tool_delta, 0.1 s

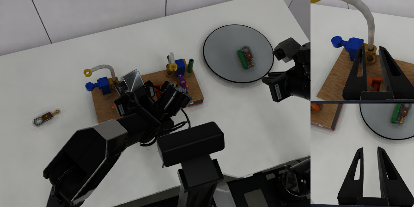R 283 715 433, -37 71 60, 85 0 52, 20. L -90 775 453, -55 26 79, 82 0 57, 22. Camera 902, 0 89 45, 100 0 0

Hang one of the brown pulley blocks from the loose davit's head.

R500500500500500500501 L500500500500500500502
